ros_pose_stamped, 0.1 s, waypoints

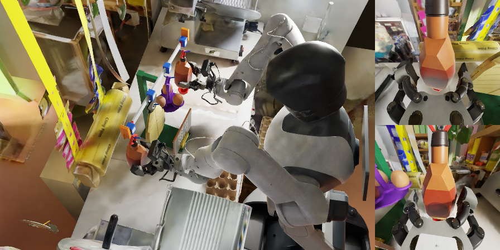R 521 -283 184, 99 -1 17, -1 -100 1, 103. L 580 147 178, 100 4 -5, 4 -100 1, 103. Camera 239 700 1335, 14 -53 -84, -97 -26 1
right_pose: {position: {x: 0.5209, y: -0.2827, z: 0.1835}, orientation: {x: 0.646, y: -0.002, z: 0.764, w: 0.008}}
right_gripper: {position: 0.1034}
left_pose: {position: {x: 0.5801, y: 0.1473, z: 0.1784}, orientation: {x: -0.725, y: -0.016, z: -0.689, w: 0.011}}
left_gripper: {position: 0.1032}

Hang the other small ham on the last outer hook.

right_pose: {position: {x: 0.5200, y: -0.2841, z: 0.1769}, orientation: {x: 0.652, y: -0.002, z: 0.758, w: 0.010}}
right_gripper: {position: 0.1077}
left_pose: {position: {x: 0.5790, y: 0.1475, z: 0.1725}, orientation: {x: -0.728, y: -0.015, z: -0.685, w: 0.008}}
left_gripper: {position: 0.1080}
